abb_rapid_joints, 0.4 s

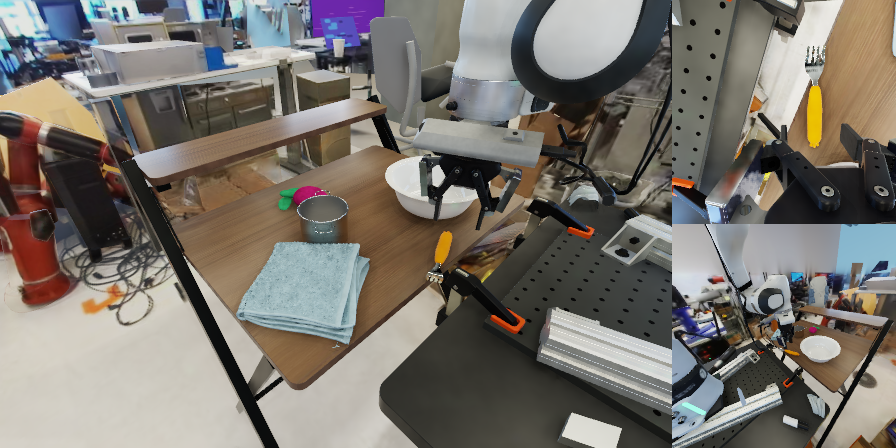R joints -1 16 4 -152 -9 169 80, 410 44 79, 0 1 -100, 93 38 0, 62. Camera 198 469 383, 63 -52 -57, -65 -76 -3
MoveAbsJ [-0.5,15.6,4.4,-152.3,-9.2,168.8,79.9], vmax, fine, tool0;
g_MoveTo 61.8;

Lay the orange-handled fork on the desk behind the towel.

MoveAbsJ [2.0,24.2,1.7,-147.3,-12.2,172.2,80.2], vmax, fine, tool0;
g_MoveTo 54.2;
